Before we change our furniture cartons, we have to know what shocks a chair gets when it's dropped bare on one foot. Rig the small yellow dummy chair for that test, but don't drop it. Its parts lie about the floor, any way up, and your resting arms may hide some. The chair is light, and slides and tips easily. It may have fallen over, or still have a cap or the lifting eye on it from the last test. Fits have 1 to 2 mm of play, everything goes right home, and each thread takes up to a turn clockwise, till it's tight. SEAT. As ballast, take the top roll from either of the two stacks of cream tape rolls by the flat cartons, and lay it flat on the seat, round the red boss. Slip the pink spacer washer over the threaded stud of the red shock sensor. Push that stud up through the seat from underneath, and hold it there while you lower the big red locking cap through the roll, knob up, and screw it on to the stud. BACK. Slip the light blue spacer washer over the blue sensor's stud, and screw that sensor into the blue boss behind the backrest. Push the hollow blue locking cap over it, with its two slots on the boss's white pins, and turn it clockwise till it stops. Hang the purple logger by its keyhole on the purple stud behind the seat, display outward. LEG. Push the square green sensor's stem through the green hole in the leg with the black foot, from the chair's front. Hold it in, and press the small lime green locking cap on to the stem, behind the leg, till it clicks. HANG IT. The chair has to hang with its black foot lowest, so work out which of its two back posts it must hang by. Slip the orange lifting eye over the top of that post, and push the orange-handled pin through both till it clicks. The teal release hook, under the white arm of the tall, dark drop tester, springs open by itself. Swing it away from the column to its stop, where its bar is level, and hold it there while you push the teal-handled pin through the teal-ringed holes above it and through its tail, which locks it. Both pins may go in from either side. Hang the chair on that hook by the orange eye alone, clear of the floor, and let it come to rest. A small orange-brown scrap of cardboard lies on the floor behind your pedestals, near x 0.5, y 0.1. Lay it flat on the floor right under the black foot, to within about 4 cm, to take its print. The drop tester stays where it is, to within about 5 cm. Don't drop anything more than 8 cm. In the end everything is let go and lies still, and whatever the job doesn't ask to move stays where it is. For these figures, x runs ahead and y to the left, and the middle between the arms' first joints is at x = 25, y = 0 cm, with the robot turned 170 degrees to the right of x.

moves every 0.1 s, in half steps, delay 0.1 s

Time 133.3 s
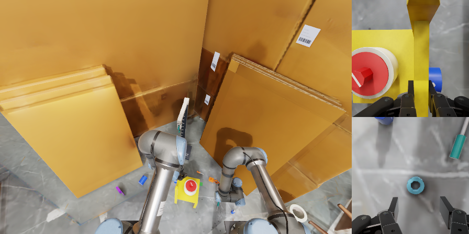C545 R628870363500600500400500509056 L512808374502599486402505521018

L501500498500500500526
L499500497499500502519
L499500497499500502506
hold
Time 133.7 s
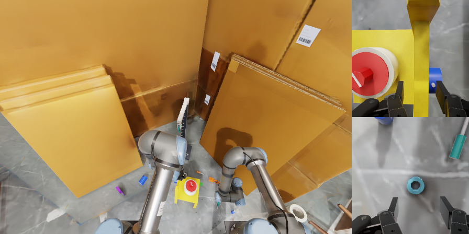C545 R628870363500600500400500509056 L512808374502599486402505521044

hold
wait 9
R501520498500506500500 L499484502
R501538498500514500500 L500468504
R503556497500518500500 L499444508
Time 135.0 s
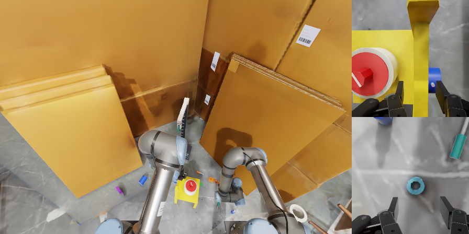C545 R628872363500600500401500511056 L512806374501599486402504521044

R503558497500516500500 L497434507
R501556498500510500500 L495436507
R499548497 L496450505
R498540499 L497474501
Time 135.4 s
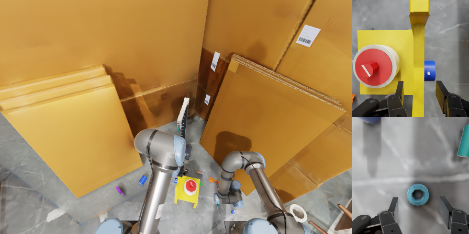C545 R628883363500600500402500520056 L512794376501599486402504521044

R500536500 L498490499
R500522500 L497502497
R498508499 L497502497
L497502497
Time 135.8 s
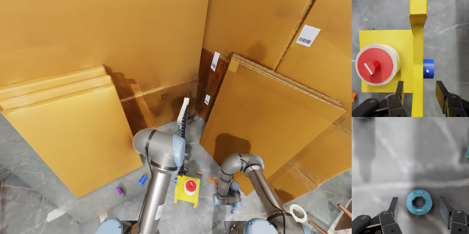C545 R628888363500600500402500520056 L512793376501599486402504521044

hold
hold
hold
hold
R499500502500500500460
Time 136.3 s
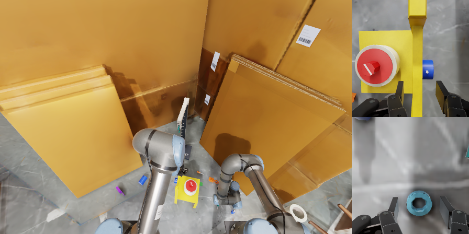C545 R628888363500600500402500520056 L512793376501599486402504521044

R499500502500500500460
R501500503500500500460
R502500501500500500460
R502500501500500500467
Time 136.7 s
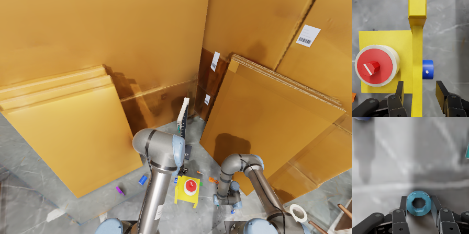C545 R628888363500600500402500520033 L512793376501599486402504521044

R500500500500500500467
R500500500500500500467
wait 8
R500478500
R500456500
R506428487500494500490
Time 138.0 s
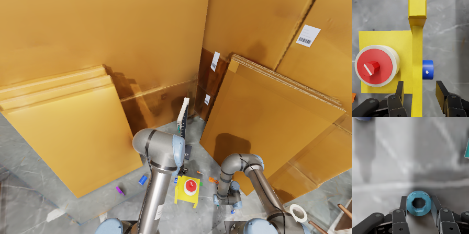C545 R628884363500600500402500520033 L512793376501599486402504521044

R509418473500488500490
R522422429500474500490
R531434398500462500490
R540442371499454502490
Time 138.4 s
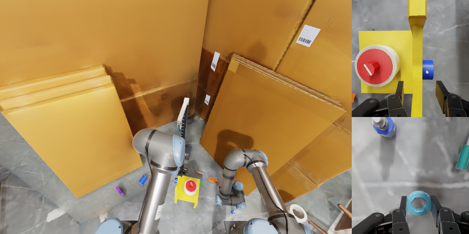C545 R630872355500600500400500509033 L512793376501599486402504521044

R539442373499454502490
R530456400500464500490
R520470428500474500490
R509488465500488500490
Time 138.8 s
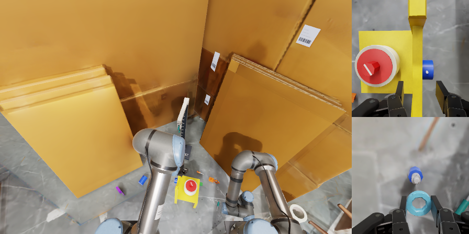C545 R637863334500600500401500483033 L512793376501599486402504521044

R503494482
hold
R500502496
R500502496
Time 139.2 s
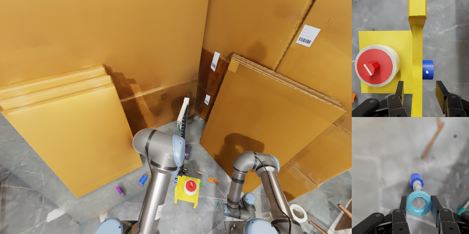C545 R638862331500600500402499479033 L512793376501599486402504521044

R500502496
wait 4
R499512497
R499526497
R500540500
R500542500
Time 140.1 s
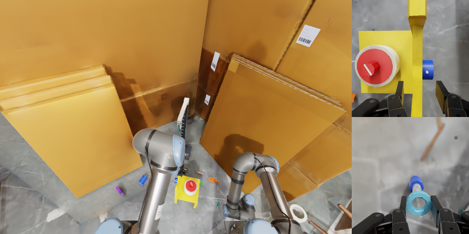C545 R638865331500600500402499479033 L512793376501599486402504521044

R501536498
R501528498
R500516500
R500508500
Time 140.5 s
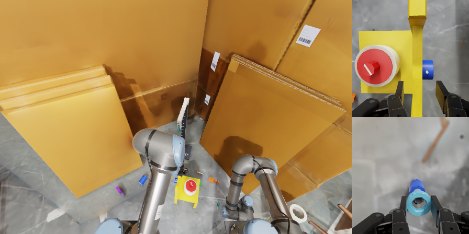C545 R638870330500600500402499479033 L512793376501599486402504521044

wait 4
R499504502
R499506502
R500506500
R500506500
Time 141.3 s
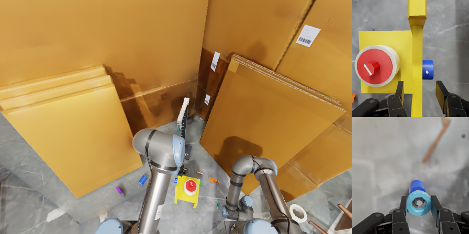C545 R638872330500600500402499479033 L512793376501599486402504521044

hold
R499504502
R500504500499500497490
R500506500
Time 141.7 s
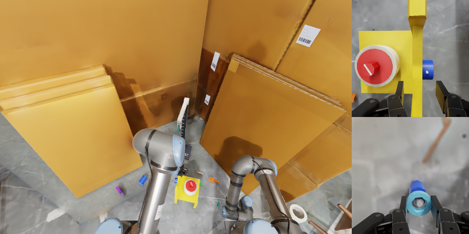C545 R638872330500600500402500480033 L512793376501599486402504521044

R500506500
R499504502
R497504501
R497504501
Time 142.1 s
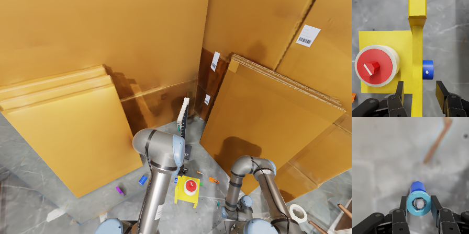C545 R638873330501600499402500480033 L512793376501599486402504521044

R499506502
R499506502
R500506500
R500506500
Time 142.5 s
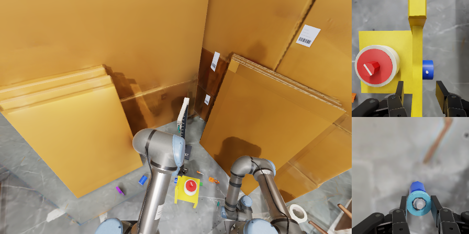C545 R638874330501600499402500480033 L512793376501599486402504521044

hold
hold
hold
hold
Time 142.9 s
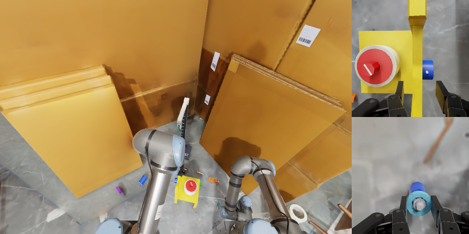C545 R638875331501600499402500480033 L512793376501599486402504521044

hold
R500508500
R500518500
R500516500
R500508500
R500500500500500500518
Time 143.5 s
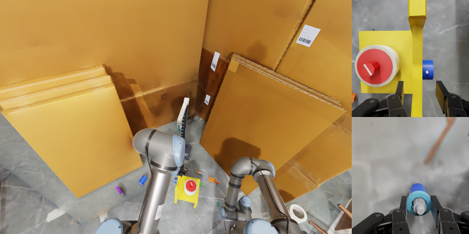C545 R638877331501600499402500480033 L512793376501599486402504521044

R500500500500500500518
R500500500500500500518
R500500500500500500512
hold
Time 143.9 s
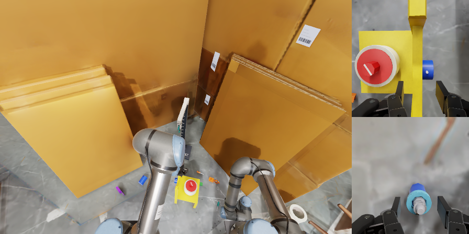C545 R638877331501600499402500479051 L512793376501599486402504521044

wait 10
R500494500
R500488500
R499490502
R500494504
R500498504502500501460
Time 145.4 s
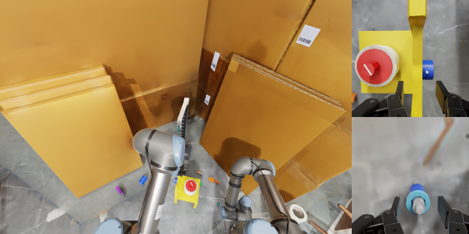C545 R637876330501600499402500479051 L512793376501599486402504521044

R500498504502500501460
R501498503502500501460
R501500503502500501465
R501500503500500500480
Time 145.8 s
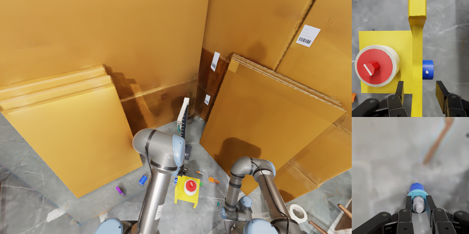C545 R637876330500600500402500479019 L512793376501599486402504521044

R499500502500500500483
R500500500500500500483
R500500500500500500483
hold
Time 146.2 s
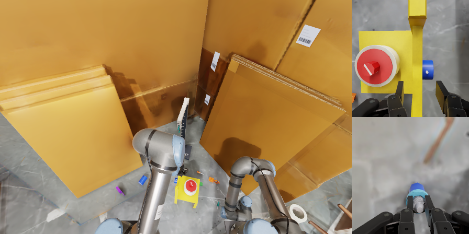C545 R638876331500600500402500479017 L512793376501599486402504521044

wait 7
R500476500 L481494488489488500500
R500452500 L464488473478478499500
R487418510501504503490 L434474452461456500500
R474402519500508504490 L417468440449444502500
R441392542498518510490 L403462432440436503500
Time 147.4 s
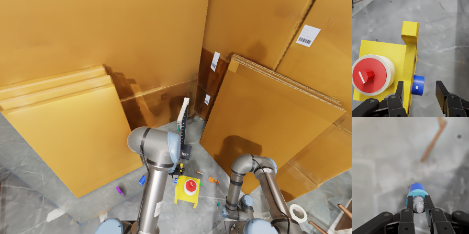C545 R635864331499600499402499482017 L502790368507593465400506497044

R418394558495524511490 L405462433440438503500
R401396568494530515490 L411464433441438501500
R402396567494530515490 L417466436441438501500
R402396567494530515490 L427470438440440498500
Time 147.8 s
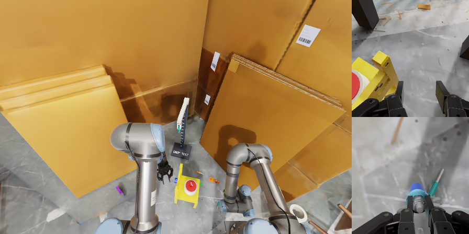C545 R622847341492600497400491496017 L487784357523577441408498462044

R402396567494528515490 L434472441438440497500
R397400567492530514490 L449476447439442495500
R395404568491532516490 L455478452439444495500
R390410568489532515490 L467482455439446491500
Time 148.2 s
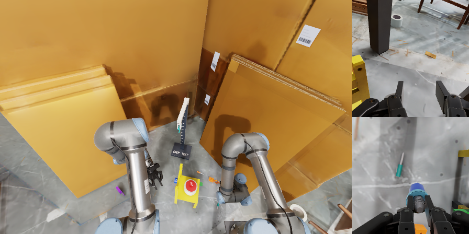C545 R603828353482598495403483516017 L475779346549550429428478435044

R390412568488532517490 L474484460437448490500
R384416568487534516490 L483490464438448487500
R381418569484534517490 L488492467438450487500
R377422563482534516490 L492500473440450483500
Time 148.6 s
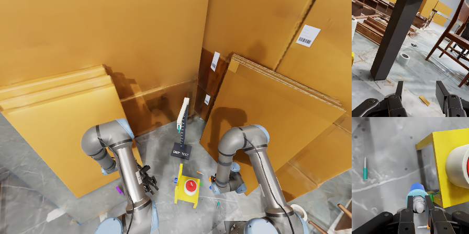C545 R582812365470595492411475538017 L471776339575517436449454428044

R375424557480532515490 L492504479441452481500
R370428544477532514490 L488516488440454477500
R369428537476530511490 L485522494441456475500
R364430522472530510490 L484534502440460472500
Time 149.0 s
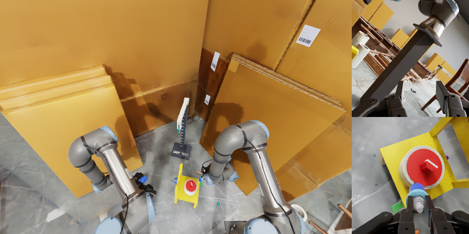C545 R559799375459590487424474559017 L469777335591486462463432436044

R361430514470528509490 L482540507442462468500
R358438502466528507490 L479552517443464465500
R358442496467526505490 L478560521445464461500
R357458484464526502490 L477570529446464459500
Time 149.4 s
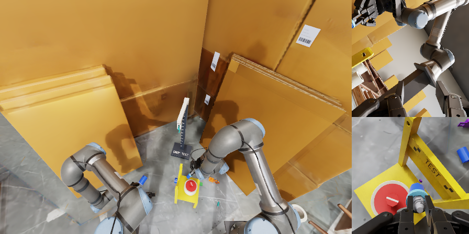C545 R533787377452585477437484576017 L465785337591458495460420455044

R359470479464524502490 L475574533447464456500
R358492470461522500490 L473576536447466456500
R362506462460522498490 L474576535447466456500
R362526452459520495490 L478566530456472461500
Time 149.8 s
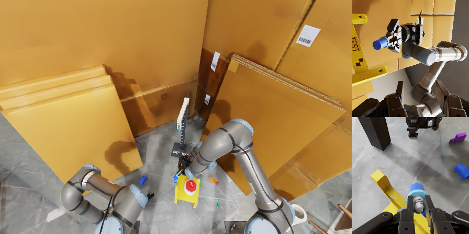C545 R507782373447577466450503586017 L460798343573439532446421473044

R365538444457520493490 L481556524463476469500
R367548440456518492490 L490530513481488483500
R367550440456518492490 L495512507492494494500
R395542451466514494490
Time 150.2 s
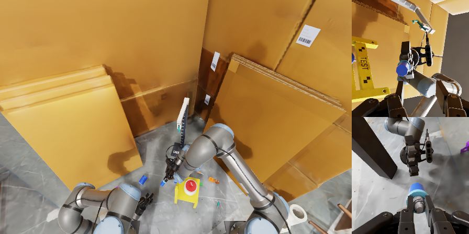C545 R482789363445569453462530588017 L457807347556437553435426480044

R424532463476512496490
R466514483488506497490
R485506494
hold
